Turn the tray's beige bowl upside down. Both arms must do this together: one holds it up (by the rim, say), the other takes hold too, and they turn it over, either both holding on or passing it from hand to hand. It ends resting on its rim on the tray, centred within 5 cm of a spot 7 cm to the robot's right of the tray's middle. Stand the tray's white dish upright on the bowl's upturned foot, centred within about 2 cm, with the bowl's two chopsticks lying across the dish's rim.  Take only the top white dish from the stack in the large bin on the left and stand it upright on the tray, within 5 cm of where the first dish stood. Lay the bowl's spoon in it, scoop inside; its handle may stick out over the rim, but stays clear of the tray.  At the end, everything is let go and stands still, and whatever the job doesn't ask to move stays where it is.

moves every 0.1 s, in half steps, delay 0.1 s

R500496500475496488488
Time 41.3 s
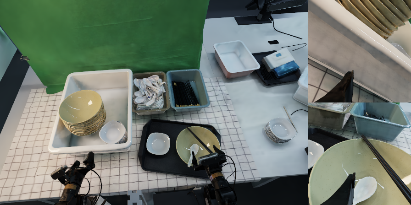C556 R552717326482537591596486525100 L412715322502529596578440517100

R502490498452494476488
R504484504434488469482
R505482510428486468487
R507490519424482470482
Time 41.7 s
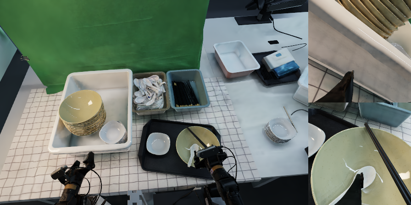C556 R552714326485562577593483532079 L412715322502529596578440517100

R502494524421476478488
R500502532421472486482
R505508537421474488487
R511518541420474494482
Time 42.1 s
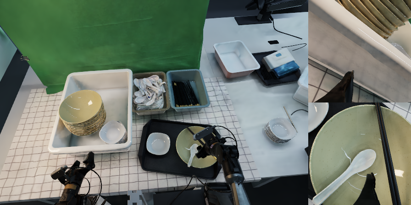C556 R553710332488590541586489549055 L412715322502529596578440517100

R513524545420474498488
R512520527446482500494
R505512508470490500500
R502504498490496499500
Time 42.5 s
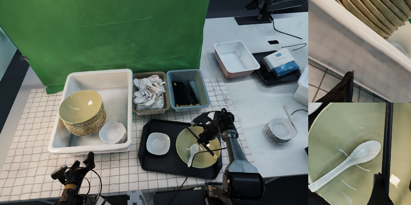C556 R555713340487599503580508560040 L412715322502529596578440517100

hold
hold
hold
hold
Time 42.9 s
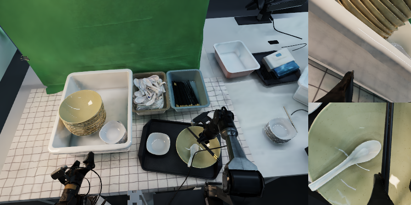C556 R555713340487599501580510560040 L412715322502529596578440517100

hold
hold
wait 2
R500526498
R500552496498498500500
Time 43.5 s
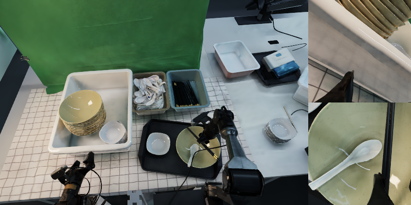C556 R555713340487599500579510560040 L412715322502529596578440517100

R500566494
R500564500
R500548502
R498534504
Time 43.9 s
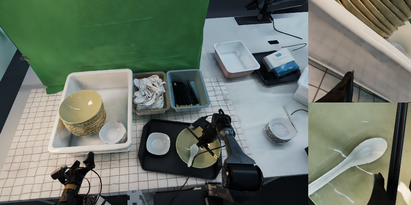C556 R555722339488599497578511561040 L412715322502529596578440517100

R498518502
R498510502
R498506500
R496504500
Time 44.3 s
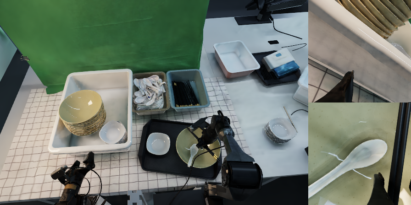C556 R556725339488599498578511561040 L412715322502529596578440517100

R496504500
R496504500
R498504500502502502460
R498502500502502502460
R498500500500500502476
R498500500500500500490
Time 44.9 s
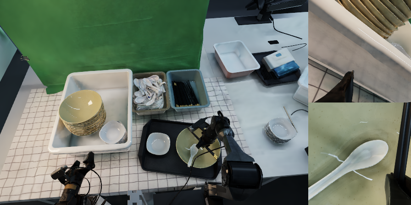C556 R555726339488599498578511561011 L412715322502529596578440517100

R498500500500500500490
R500500500500500500490
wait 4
R488478501500508500490
R476456504500516500490
R447452510502536498490
R427456510502552496490
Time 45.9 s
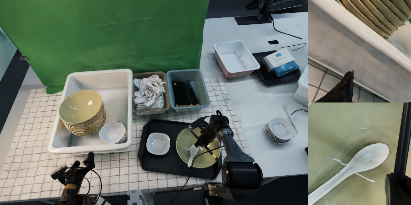C556 R552723340487599499581511557011 L412715322502529596578440517100

R407472515502568496490
R396482518502578494490
R390488522502584494490
R386494523500588494490
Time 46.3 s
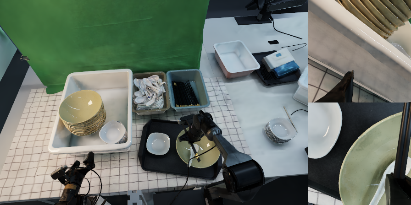C556 R535719341490599503596509526011 L412715322502529596578440517100

R386498527502586494490
R388502527504584494490
R396516526504572494490
R402528523502560494490
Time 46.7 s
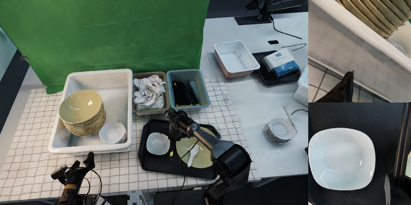C556 R515720344496600506598506480011 L412715322502529596578440517100

R412550521502540494490
R420566520502524496490
R450548518504510498490
R477520516506504498490
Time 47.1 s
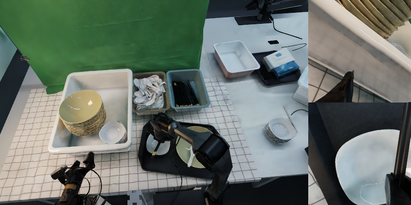C556 R500730346500600505591502459011 L412715322502529596578440517100

R493498514
R499492512
R501494510
R501494510
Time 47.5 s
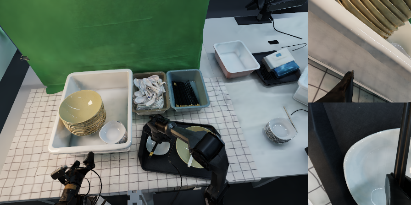C556 R498732347500600507591503458011 L412715322502529596578440517100

R501494508
R502496504
hold
hold
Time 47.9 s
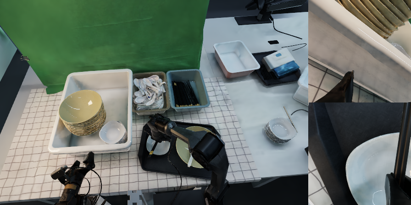C556 R498731348500600509591503458011 L412715322502529596578440517100

hold
R500516500
R500532500
R500538500
R500538498
R500532498
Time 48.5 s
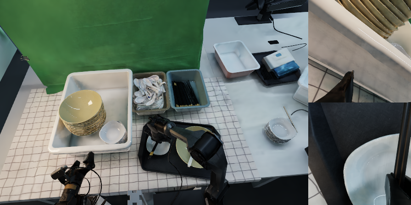C556 R498734348501600508591502458011 L412715322502529596578440517100

R502526498
R502518498
R502512498
R502508498498500500518
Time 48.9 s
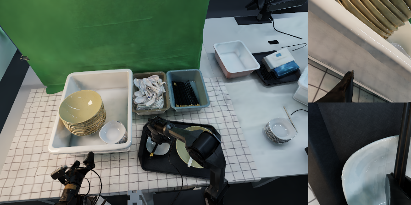C556 R498737348501600508591503458011 L412715322502529596578440517100

R502506498498500500518
R502506498500500500513
R500504498
hold
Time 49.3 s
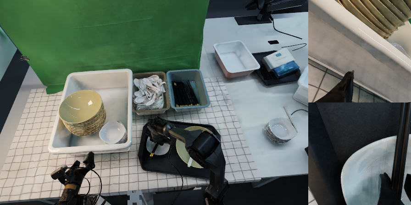C556 R498738348501600508591502458027 L412715322502529596578440517100

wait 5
R500486500
R500476500
R500464500
R498454502
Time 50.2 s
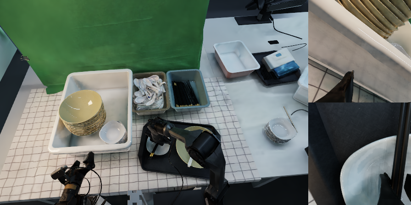C556 R498738348501600508591502458027 L412715322502529596578440517100

R510430495496500504500
R521412486493500508500
R549408468487498511506
R572412453483496515506
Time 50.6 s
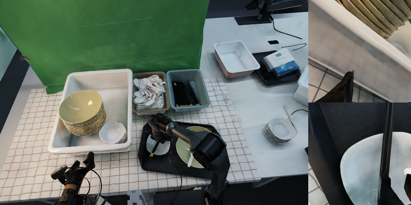C556 R500728347500600506591503458029 L412715322502529596578440517100

R595432439481496513500
R608450428483496511500
R614470424489496507500
R618482423496496504500
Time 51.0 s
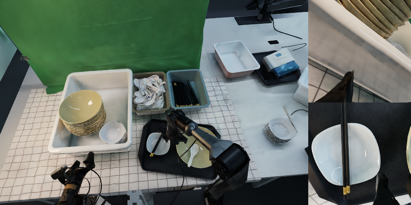C556 R516718339493600498591505458033 L412715322502529596578440517100

R620490423
R620494423502498500500
R578496446
R536496471
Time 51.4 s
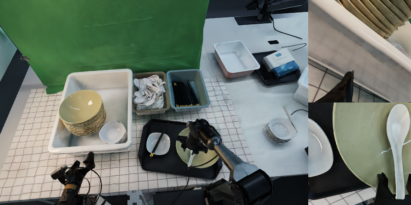C556 R536716327493600498590506458033 L412715322502529596578440517100

R511496491
R504494496
R502494496
R502494496
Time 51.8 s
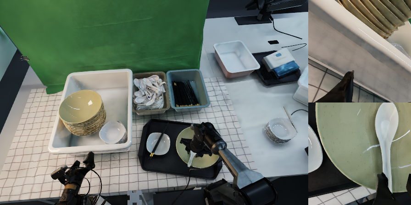C556 R539716325492600498591506459033 L412715322502529596578440517100

R502496496
hold
hold
hold
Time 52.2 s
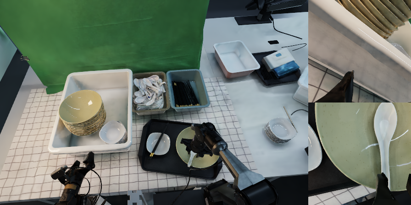C556 R539716325492600499591506459033 L412715322502529596578440517100

hold
R498526500494500500500
R498552498488498497500
R498568500486498497500
R498572504488500497500
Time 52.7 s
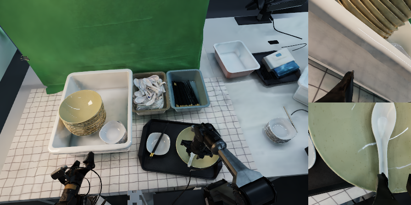C556 R540720323494600494591503460033 L412715322502529596578440517100

R498562506494500500500
R498554506
R496540506
R496530506
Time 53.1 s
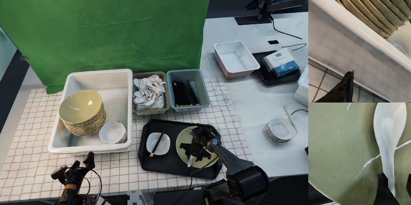C556 R540729323495599490592501460033 L412715322502529596578440517100

R496518504
R498510502
R498508502
R498506502
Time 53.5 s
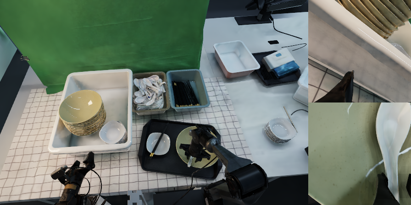C556 R540731324495599490592501460033 L412715322502529596578440517100

R498506502
R498506502
R498506502498502500467
R498504502498500500467
R498502500498500500482
R500502500498500500486
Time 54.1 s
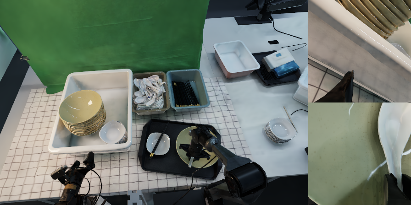C556 R539731324495599490592501460014 L412715322502529596578440517100

R500502500500500500486
R500500500500500500486
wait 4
R502472502512502495490 L532484500496526522489
R504444506525502488490 L564468501493554544489
R521422516539504485490 L588456501495574562483
R540412525545506483490 L596452499499582568488
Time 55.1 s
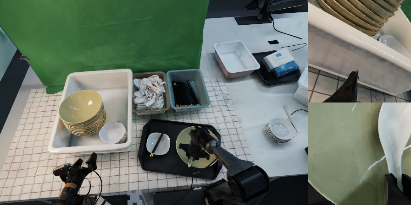C556 R539728324497600497591501460014 L418713323515533593587450504087

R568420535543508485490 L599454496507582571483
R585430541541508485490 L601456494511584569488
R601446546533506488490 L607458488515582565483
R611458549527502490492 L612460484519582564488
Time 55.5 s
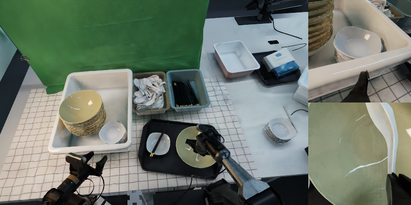C556 R549718328505598518589504455004 L436705322543541580590485459065

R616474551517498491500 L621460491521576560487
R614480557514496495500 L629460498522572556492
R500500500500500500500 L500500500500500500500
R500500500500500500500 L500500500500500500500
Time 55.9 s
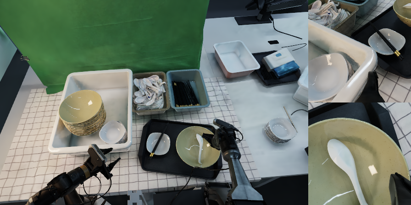C556 R566715335509597524589504454000 L454699320559550563565516426050

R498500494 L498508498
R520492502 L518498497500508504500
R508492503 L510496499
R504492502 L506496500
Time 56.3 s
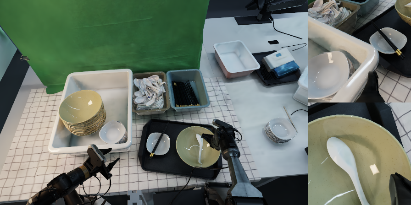C556 R565716334508597522588504452000 L453700320559550564567515427050

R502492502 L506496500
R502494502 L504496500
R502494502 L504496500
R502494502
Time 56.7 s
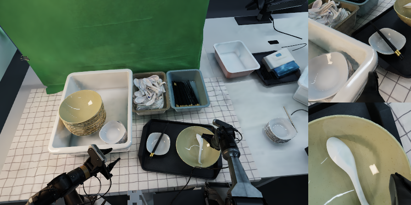C556 R565716334508597522588504452000 L454699320559550563566515426050

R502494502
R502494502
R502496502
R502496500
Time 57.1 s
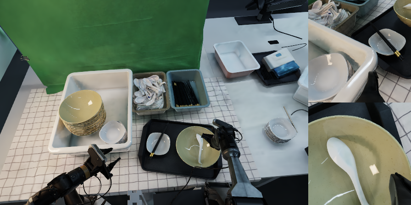C556 R565716334508597523588504452000 L454699320559550563566515426050

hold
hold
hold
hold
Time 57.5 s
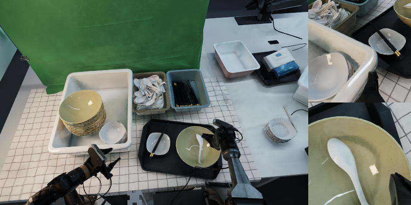C556 R565715334508597523588504453000 L454699320559550563566515426050

R474510494491492485514
R449522490482484471511
R433530485475484460517
R431536481473486454510
R431536479472486452516
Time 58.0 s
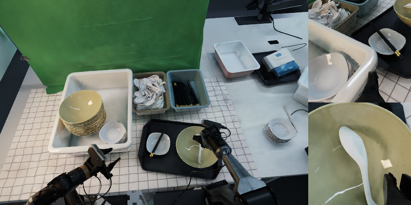C556 R556718334520596518592487463018 L454699320559550563566515426050

R433536479472484452511
R459522485483490467505
R483512489491498481500
R501504492497502490500
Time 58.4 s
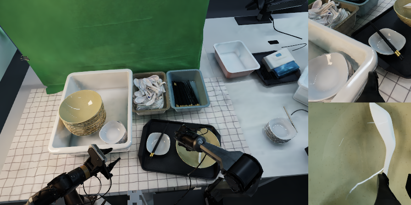C556 R545723332539592510590464476031 L454699320559550563566515426050

R505504492496502494500
R507504492496502494500
R504504494496502494500
R504504494496502496500
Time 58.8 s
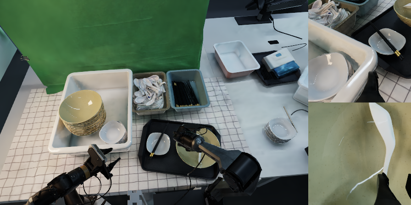C556 R545723332541591509589462476031 L454699320559550563566515426050

R502502496
hold
hold
hold
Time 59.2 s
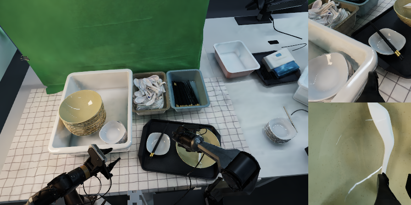C556 R546723331543590508588460476031 L454699320559550563566515426050

hold
R510520501
R518540501500498498500
R524552504
R526554506500496500500
R522546506
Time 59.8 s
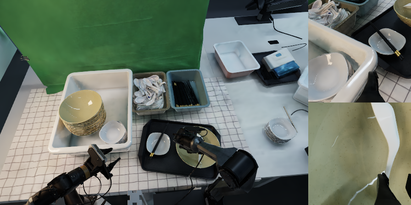C556 R548728331544590507588459477031 L454699320559550563566515426050

R518538505
R512528503
R508520503
R504512500
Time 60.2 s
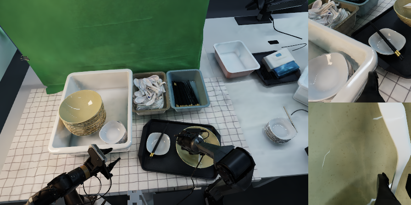C556 R551734332544590508588459478031 L454699320559550563566515426050

R502506500
R502504500
R502504498
R502504498
R502504500
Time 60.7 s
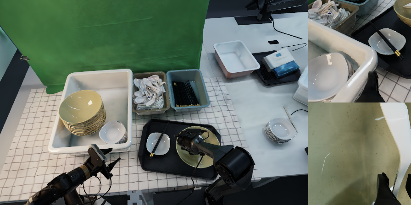C556 R551734332543590508589459478031 L454699320559550563566515426050

R502502500500500500469
R502500500500500500469
R500500500500500500484
R500500500500500500492
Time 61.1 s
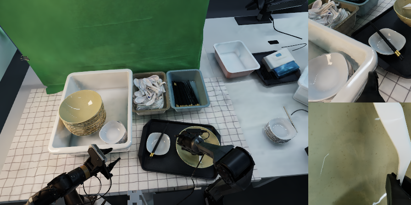C556 R551735332543590508589460477008 L454699320559550563566515426050

R500500500500500500492
R500500500500500500492
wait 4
R500474500502502502492 L557488492511530519500
R498448500 L612476482523558540500
R508424505505510514492 L652474480530574550500
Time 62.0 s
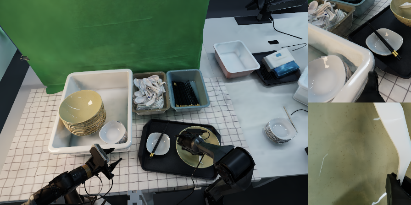C556 R551733332543590508589460477008 L459698319561552559559519422050

R515414507508518527492 L666482481534574551500
R535420513513528541492 L668502487529564546500
R549426518516532549492 L669516491523556542500
R570442527520536558492 L665538499517544535495
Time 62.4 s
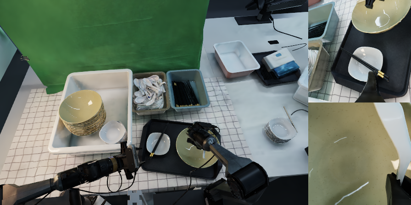C556 R557721334531595508589474463008 L488696316566563542515544411050

R583454538523538564492 L662556500514536533495
R596470552527536564492 L653572498510530529495
R606480562531536563492 L649586495510528527500
R611500565531536561492 L637600488510528527495
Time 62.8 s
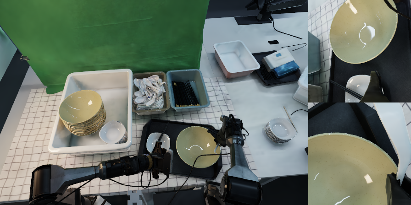C556 R574716338499599512579508439008 L516707316560573533487549414044

R613512565531538561492 L632608484510528525500
R600532560530534554492 L581572488507518517500
R586548555528530548492 L537534495505510508500
R557568540521522536492 L506502500
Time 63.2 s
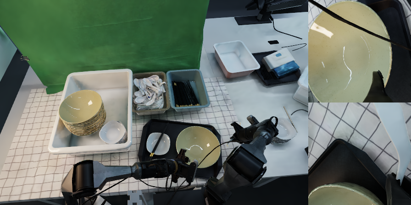C556 R593721346473592529554539425008 L535724314555579528470549419040

R540580533518514523492 L502490502
R524552526513508511492 L500492500
R513524519510504503492 L498494500
R503500512506500500492 L498496500
